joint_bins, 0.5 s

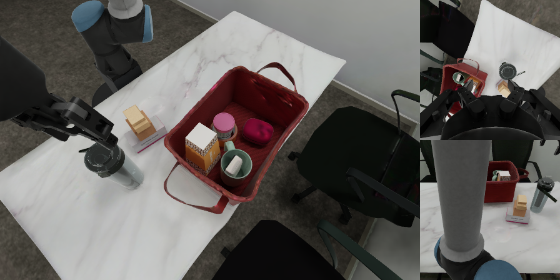R joints -222 -80 81 -91 -82 19, 533 -252 339, 9 10 -99, -87 -48 -13, 85. Camera 770 -222 603, -31 33 -89, 74 67 -1

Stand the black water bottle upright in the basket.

124 124 166 94 112 79 255
